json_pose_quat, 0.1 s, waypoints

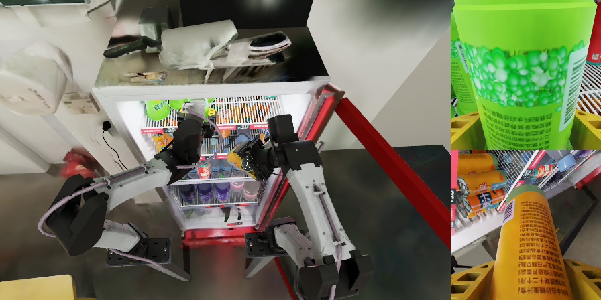R 202 -124 222, 36 53 -77, -55 -54 -64, 55. L 375 9 269, 99 -12 -10, -12 -99 -4, 65. Camera -151 -48 852, 53 -3 -84, -6 -100 0
{"right": {"position": [0.202, -0.124, 0.222], "rotation": [0.333, -0.875, 0.342, -0.078], "gripper": 0.055}, "left": {"position": [0.375, 0.009, 0.269], "rotation": [0.027, 0.739, -0.057, 0.670], "gripper": 0.065}}

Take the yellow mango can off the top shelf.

{"right": {"position": [0.196, -0.107, 0.216], "rotation": [0.364, -0.859, 0.361, 0.011], "gripper": 0.036}, "left": {"position": [0.397, -0.003, 0.270], "rotation": [0.054, 0.742, -0.065, 0.665], "gripper": 0.046}}
